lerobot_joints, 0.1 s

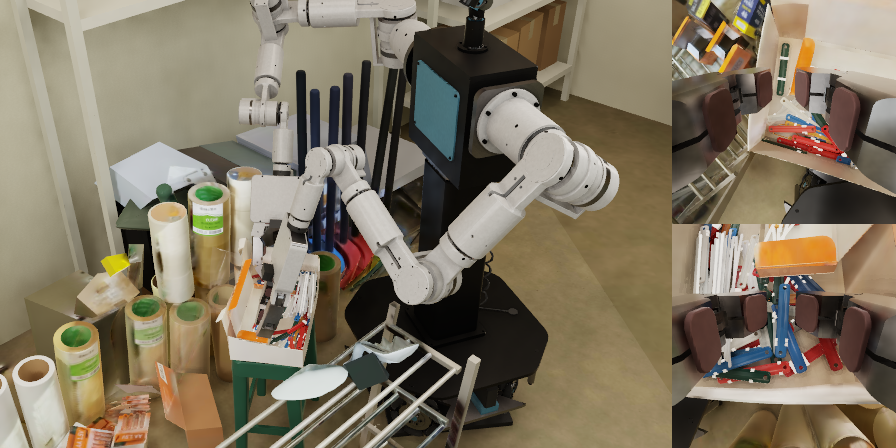R joints -6 60 -21 -94 80 35 4, 465 -97 464, 23 48 -85, 90 -44 -1, 24. L joints -124 -101 152 -97 -8 114 -52, 562 128 517, 33 2 -94, -24 -97 -11, 36. Camera 862 1478 1755, -28 -78 -56, -94 34 0
{"right_j1.pos": -6.4, "right_j2.pos": 60.5, "right_j3.pos": -20.7, "right_j4.pos": -94.0, "right_j5.pos": 79.9, "right_j6.pos": 34.8, "right_j7.pos": 3.5, "right_grip.pos": 24, "left_j1.pos": -123.8, "left_j2.pos": -101.4, "left_j3.pos": 152.3, "left_j4.pos": -96.8, "left_j5.pos": -7.7, "left_j6.pos": 114.1, "left_j7.pos": -52.4, "left_grip.pos": 35}

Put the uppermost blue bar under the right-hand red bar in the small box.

{"right_j1.pos": -6.4, "right_j2.pos": 60.5, "right_j3.pos": -20.6, "right_j4.pos": -93.8, "right_j5.pos": 80.1, "right_j6.pos": 34.8, "right_j7.pos": 3.2, "right_grip.pos": 17, "left_j1.pos": -123.8, "left_j2.pos": -101.4, "left_j3.pos": 152.3, "left_j4.pos": -96.8, "left_j5.pos": -7.7, "left_j6.pos": 114.0, "left_j7.pos": -52.4, "left_grip.pos": 38}
